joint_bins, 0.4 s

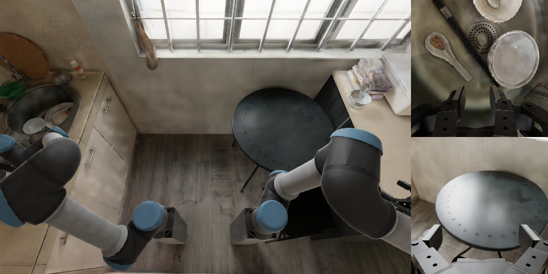R joints -297 -81 89 -42 -58 -160, 84 -670 1085, 79 39 -47, 44 -90 0, 85. L joints -124 -59 95 -147 -81 -112, 259 944 867, 7 39 -92, 16 90 40, 28. Camera -132 14 1828, 50 1 -87, 1 -100 0

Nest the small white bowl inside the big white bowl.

128 128 128 128 128 128 255 122 108 144 125 134 124 255
